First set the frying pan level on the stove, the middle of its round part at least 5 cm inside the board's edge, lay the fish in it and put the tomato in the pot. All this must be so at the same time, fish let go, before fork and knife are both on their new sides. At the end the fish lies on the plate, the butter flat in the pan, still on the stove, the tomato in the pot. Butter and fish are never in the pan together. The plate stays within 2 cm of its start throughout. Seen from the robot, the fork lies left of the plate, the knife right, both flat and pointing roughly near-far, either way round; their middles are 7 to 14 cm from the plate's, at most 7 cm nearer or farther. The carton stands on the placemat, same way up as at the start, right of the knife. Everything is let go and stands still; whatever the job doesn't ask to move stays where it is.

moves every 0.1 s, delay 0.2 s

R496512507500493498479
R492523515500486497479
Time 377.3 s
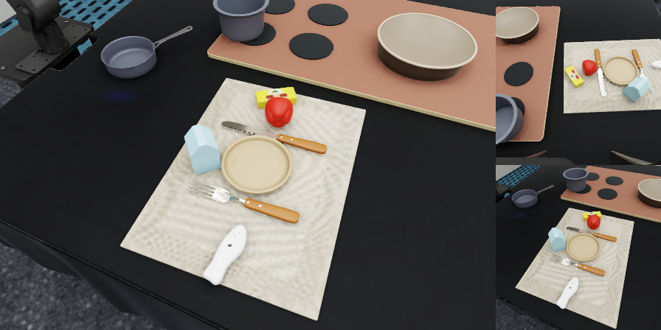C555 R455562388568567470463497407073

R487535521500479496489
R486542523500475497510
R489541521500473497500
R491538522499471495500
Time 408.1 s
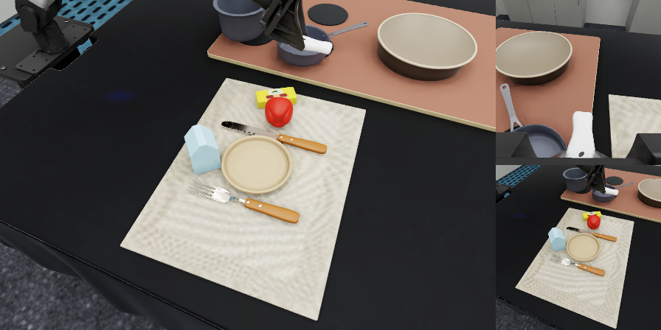C555 R525596392584549479479494402032

R503487534500489491490
R503485528500491491490
R504481520500493490490
R504484517500494491490
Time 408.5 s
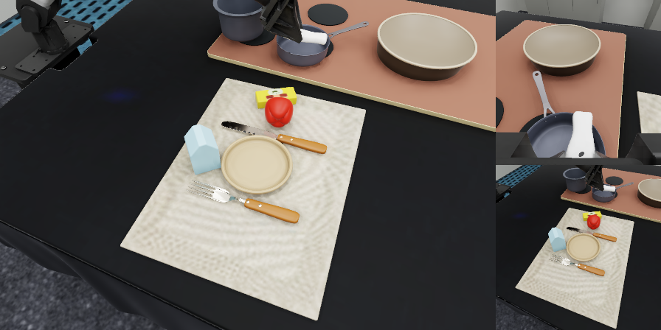C555 R525599403586549488489495401032

R504487514500495492490
R504490514500495493490
R503493514500496494490
R502497514500496495490
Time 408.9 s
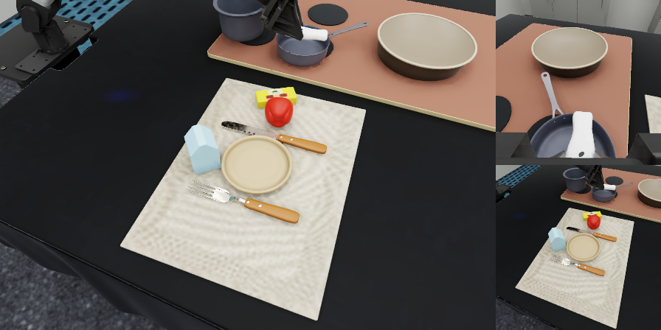C555 R526599406588547489491495401032

R501501513500496496490
R501503512500497496490
R501504510500497497490
R501504509500497497490
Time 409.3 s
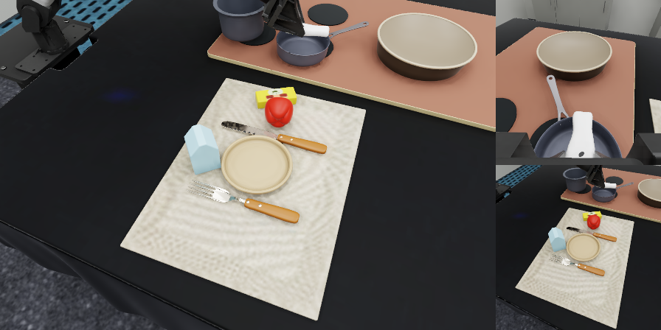C555 R527599408589545490492495400032

R500504508500497497490
R500502508500497498490
R499502508500497498490
R499501508500497498490
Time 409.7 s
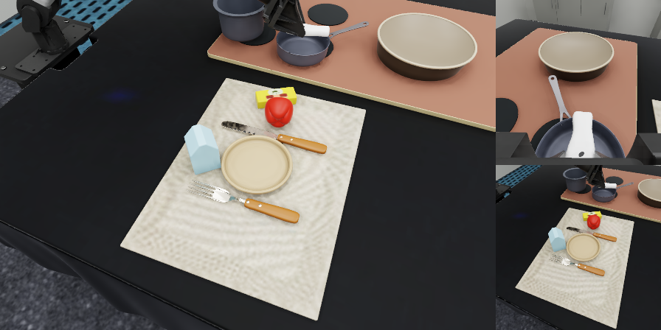C555 R528599408589544491492495400032

R499501508500497498490
R499500506
R500498505
R501496503
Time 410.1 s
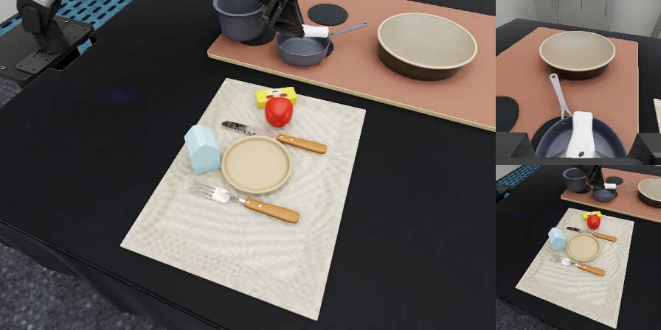C555 R527601409590544491493495400032

R501496502
R500497501
R500498500
R500498500
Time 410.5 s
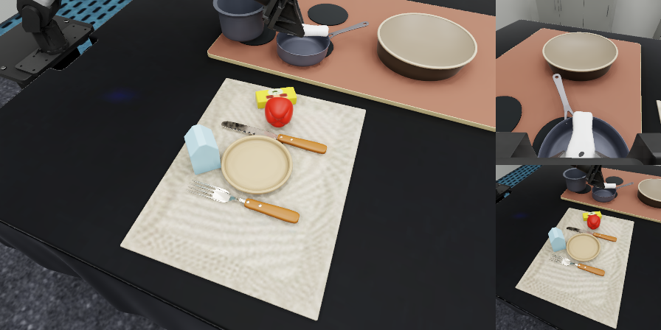C555 R528600410590542492494495400032

hold
hold
R500498499
R500498499
R500498499
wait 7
R500499498501500507490
R499500497501500514490
R500500496502500517490
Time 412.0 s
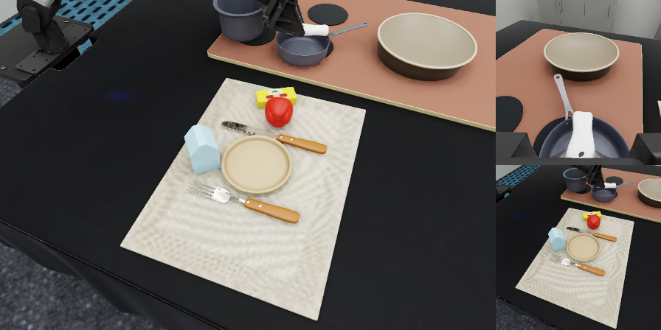C555 R527601410590543493495495400032

R499507496502500519490
R493527497502500520490
R488545497502500520490
R486548497501500518490
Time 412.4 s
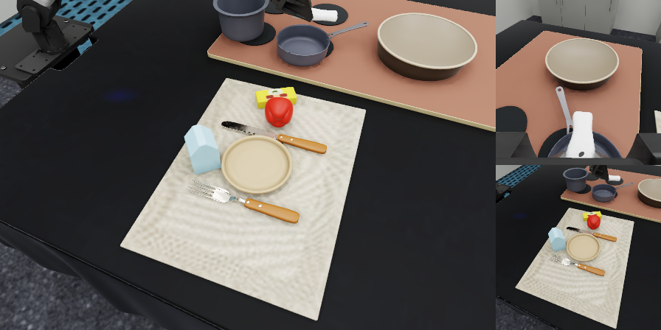C555 R531591410587548494496495400032

R489541496501501513490
R495528495501501508490
R499519495500501504490
R501518495
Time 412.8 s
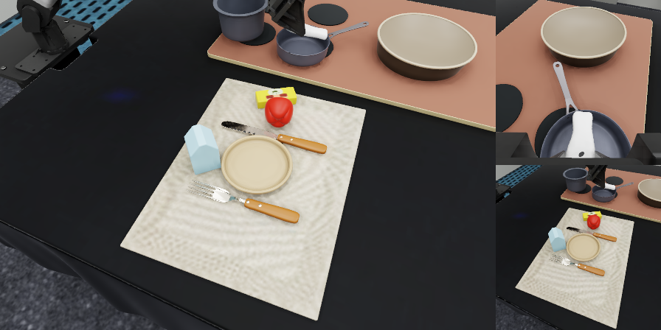C555 R528601410579561495497496400032

R501520494
R501520494
R501519495
R501517495
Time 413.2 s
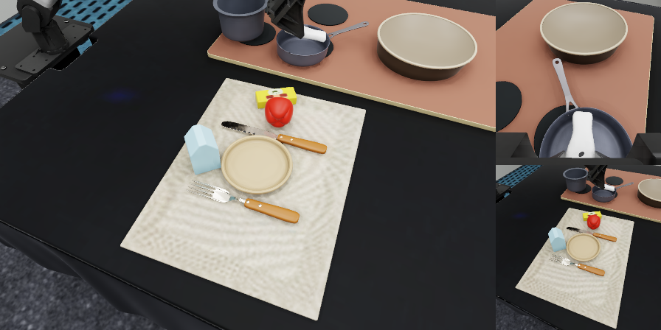C555 R528603411579561495497496400032

R501516495
R501516494
R501516494
R501514495
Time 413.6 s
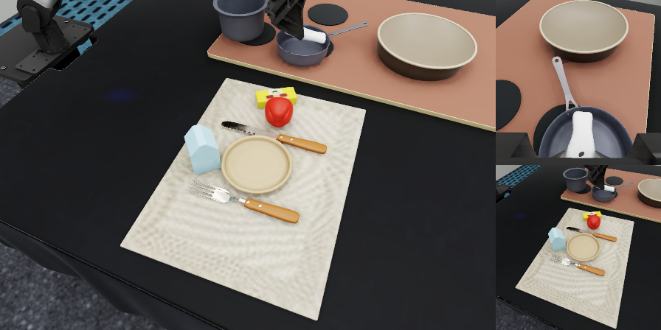C555 R528603411578562495497496400032

R501508495
R502501496
R502497497
R502497499
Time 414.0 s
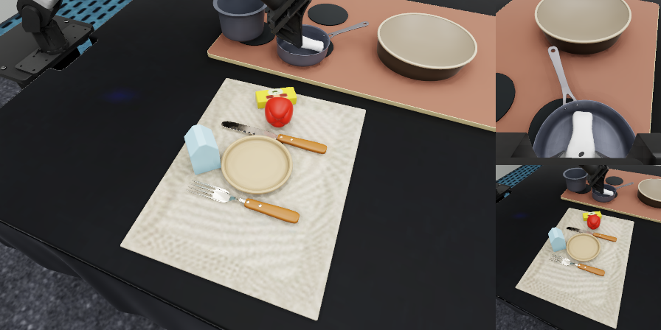C555 R527608410577564495496496400032

R501498500
hold
hold
R500499500500500499521
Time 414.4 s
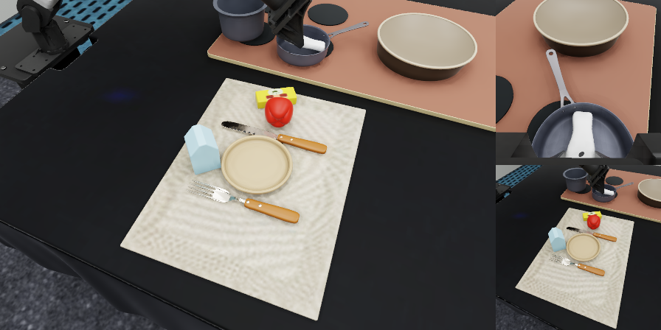C555 R528607409577563494496496400032

R500499500500500500521
R500499500500500500520
hold
hold
hold
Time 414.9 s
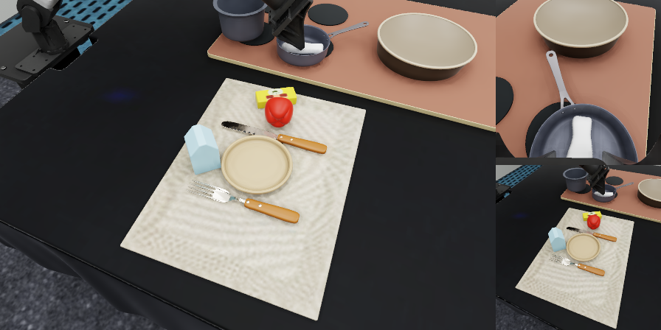C555 R528607409578562494496496400052

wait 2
R498483499
R497466497
R495455487500501502500
R493445476500502501500
R488456465501503502500
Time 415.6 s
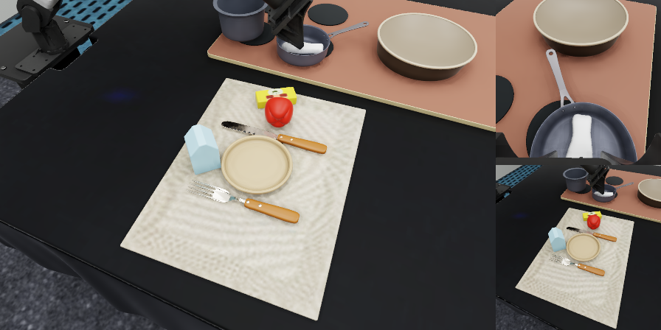C555 R528606409577564494496496400050

R481470459501503504500
R477481460501503506500
R477485463502502506500
R479484466502501504500
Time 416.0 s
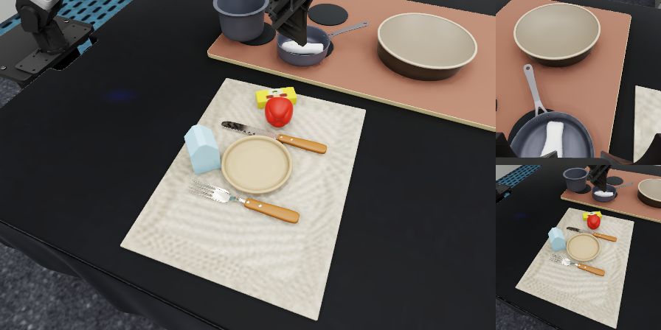C555 R526598396575566490491495401050

R481485467502500504500
R480488467501501504500
R480489466501501504500
R479494467501501505500
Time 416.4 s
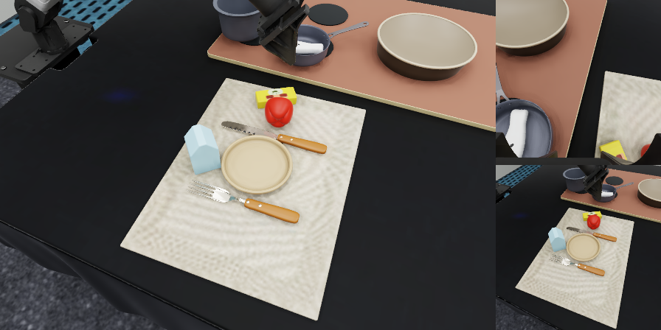C555 R520598382570570487486496401050

R477497468502501505500
R478499470502500505500
R480503475502500505500
R484503481502499505500
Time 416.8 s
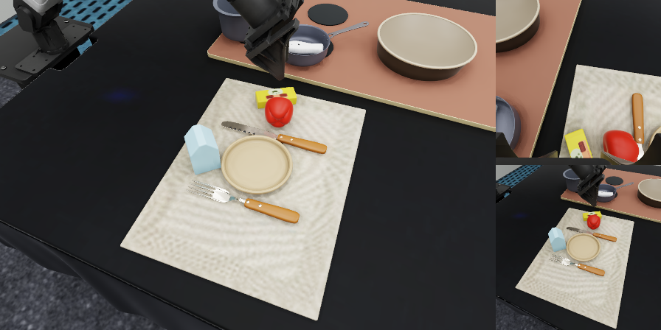C555 R513597369567573484482495402050

R491502492502498503500
R493503496503498503500
R493505497503498503500
R492505495503499503500
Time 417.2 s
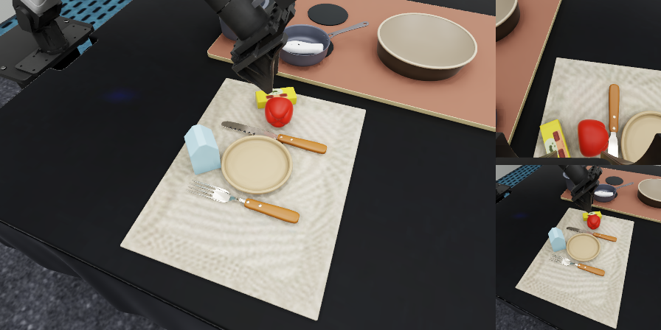C555 R508597361565574483480494402050

R492505493502499503500
R493504493502499503500
R494504495502499502500
R495504496502499502500
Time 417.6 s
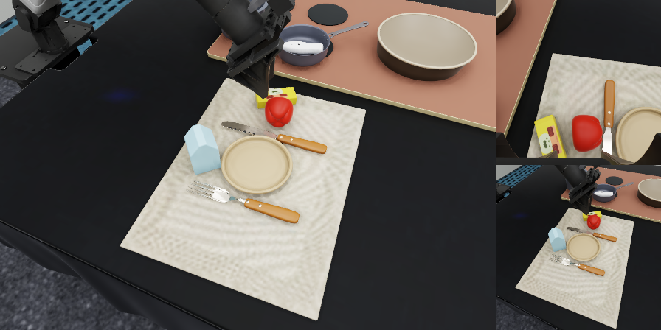C555 R506598359563576483480495402050

R494504496502499502500
R495504498502499502500
R497504501503499502500
R498504503503499502500
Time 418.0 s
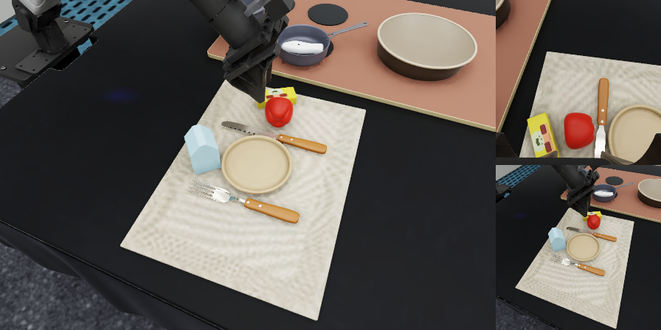C555 R505598357563576483480494402050

R499504504503499502500
R499503504502499502500
R500502503
R500502503
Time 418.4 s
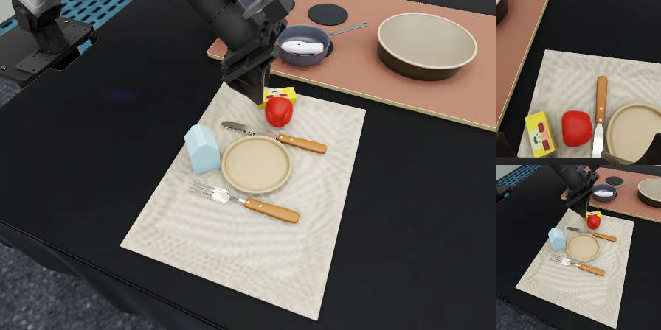C555 R504599356562576483480495402050

R500501503
R499501502
hold
hold
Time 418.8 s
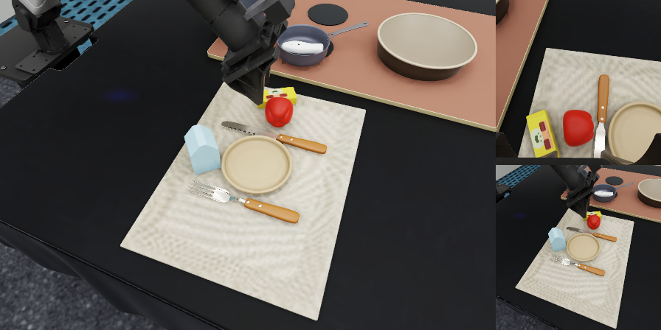C555 R504599356561577485481496402050

hold
hold
R510507499500496500513
R518514498500493500513
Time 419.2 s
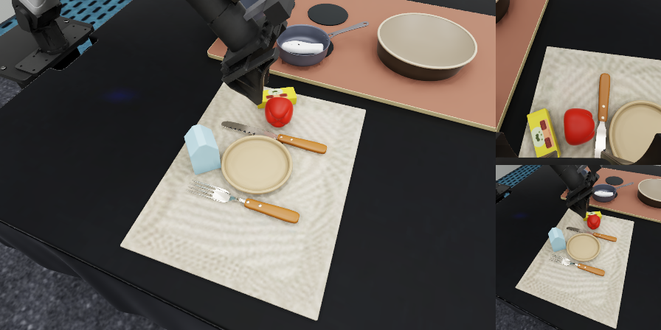C555 R504599357561578485481496402050

R517515498500493500507
R511520502501495501500
R507518504501496502500
R509513503500497500500
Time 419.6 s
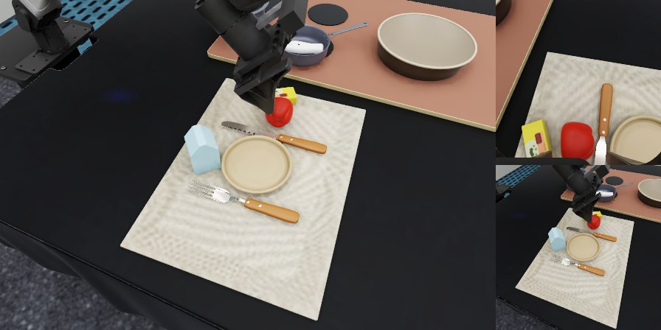C555 R509603355562577488485496401063

R509510502
R507507501
R508505501
R510505500
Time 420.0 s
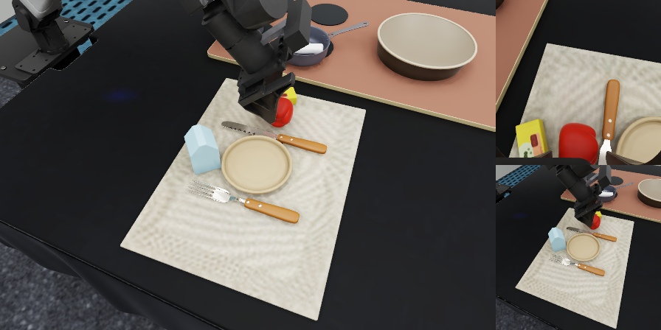C555 R510608355561579490487497401063

R511505500
R512505500499499497500
R511503501499499497500
R511500501498499497500
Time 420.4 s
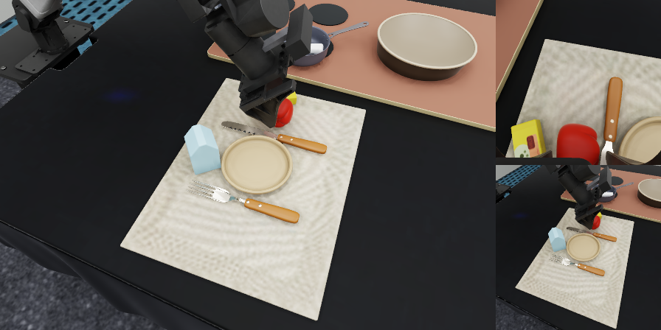C555 R510611355560580490487498401063

R510497501498499497500
R510495501498499496500
R510495501498499496500
R509496502498499497500
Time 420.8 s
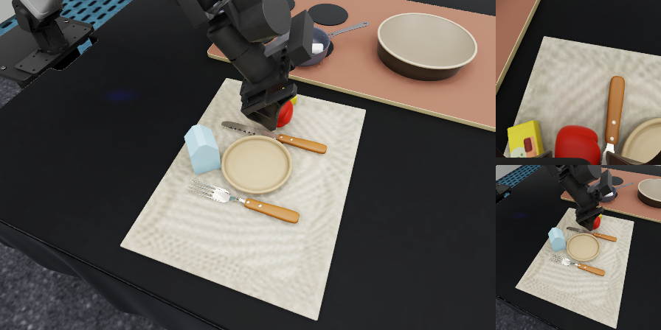C555 R511613355560580491488498401063

R508497502498499497500
R506498502
R504499501
hold
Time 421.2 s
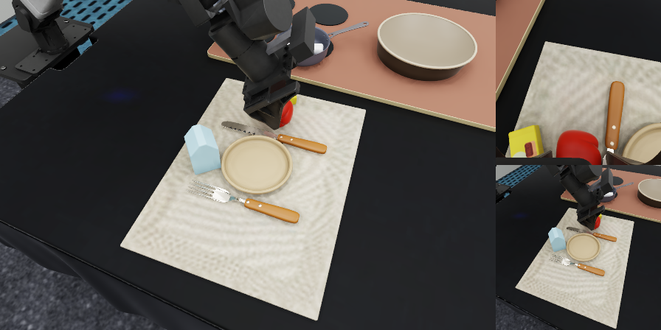C555 R512612355562578490488497401063

R498501499
R497502499
R497502500
R497502500
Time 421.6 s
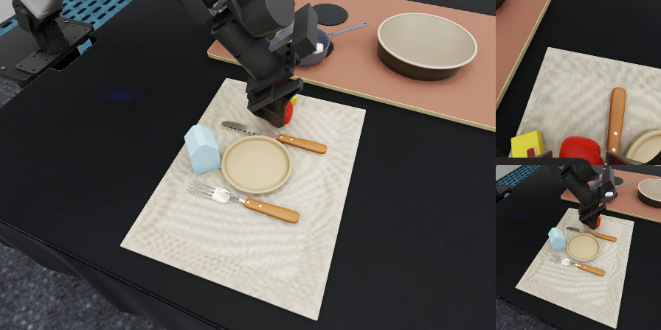C555 R514611355563577490489496401063

R497502500
R497502500
R497502500
R498500499
R499499499
R500497499
R500497499
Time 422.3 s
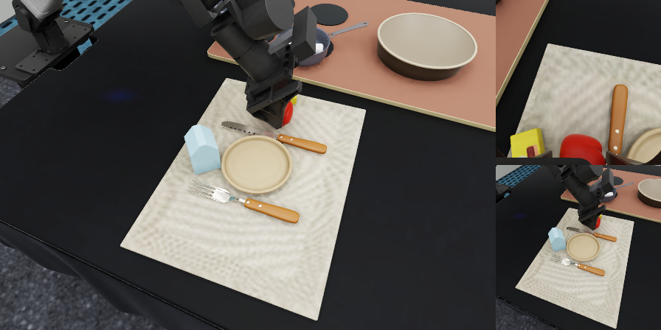C555 R513612356562578490489497401063

R500497499
R500498499
R500497499
R500498499
R500498500
R500498500500500500460
R500498500500500500460
R500498499500500500460
R500498500500500500460
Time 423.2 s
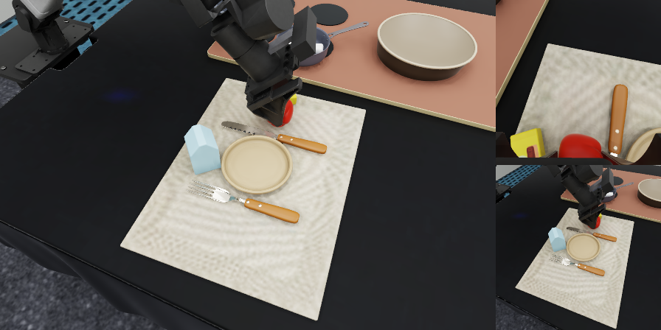C555 R513612356562578490489497401046

R500498500500500500460
R500498500500500500460
R499481500
R497464501
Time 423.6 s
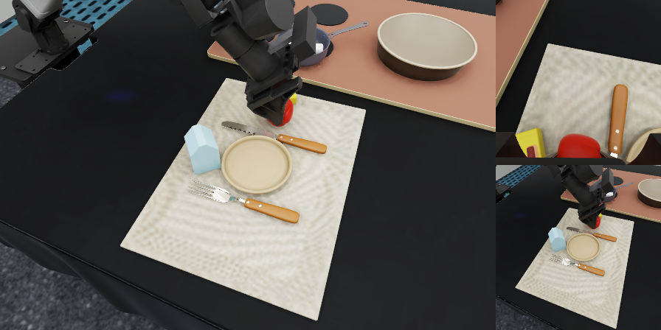C555 R513612356562578490489497401042

R492447504
R484441508
R470443516502500505490
R461437520502500507490
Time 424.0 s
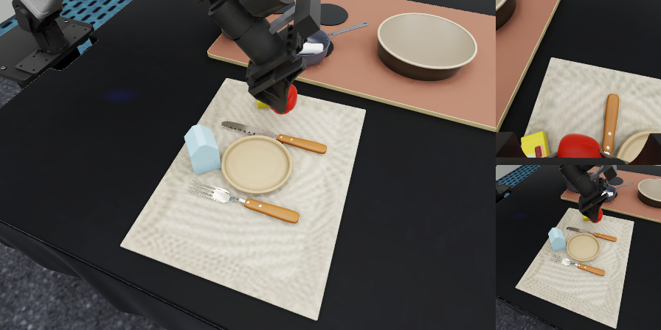C555 R514602355563577490489496401042

R457433526501501507490
R454435530500501508490
R462452539501501508490
R474468547501501509490
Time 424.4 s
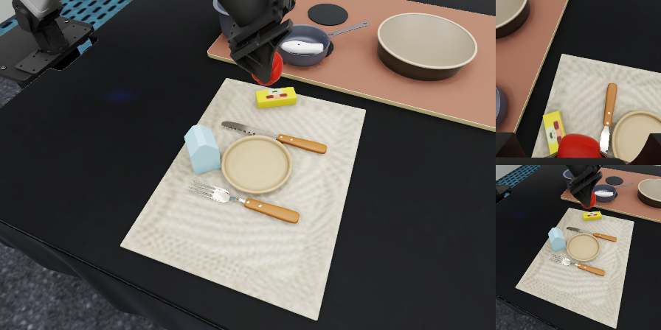C555 R505588360559581492489498401042

R484484544501501508490
R490498545502503509490
R492502543502505509490
R492503541502506509490
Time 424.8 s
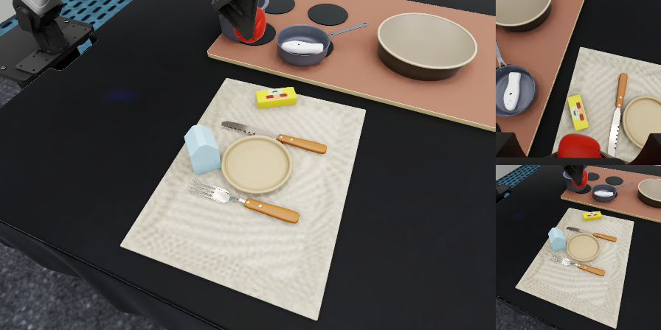C555 R500577373554584493492497400042

R492502543502506509490
R492503545501506509490
R492503543501506508490
R493504542501506508490
